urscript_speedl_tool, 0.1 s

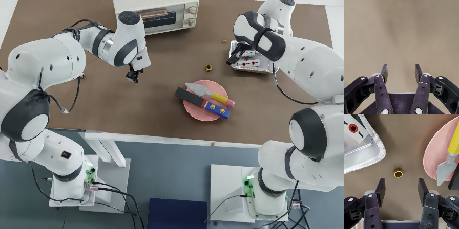R 267 979 662, -28 96 1, -47 -13 -87, 52. L -124 1037 607, -1 100 -4, -37 -4 -93, 52. Camera 1111, 2 92 38, 100 -2 0

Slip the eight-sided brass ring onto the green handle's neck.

speedl(in_tool([-0.031, 0.003, 0.043, 0.06, 0.11, -0.25]), a=5) # right
rq_move(104) # right
speedl(in_tool([-0.111, 0.023, -0.003, -0.01, -0.05, -0.04]), a=5) # left
rq_move(103) # left
